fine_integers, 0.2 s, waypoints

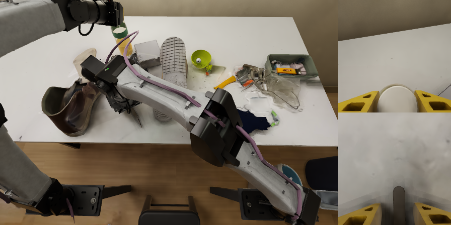R 311 156 13, 21 11 -97, 50 -86 1, 27. L 564 198 180, 79 -15 -59, -18 -98 1, 30. Camera 57 2 542, 39 1 -92, 2 -100 -1
31145,15599,1298,-29613,-7998,-3596,2740,56428,19828,17982,27175,-2362,13734,3022

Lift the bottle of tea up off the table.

30787,15970,1199,-29566,-7855,-3482,2830,56417,19829,17988,27190,-2375,13735,1639
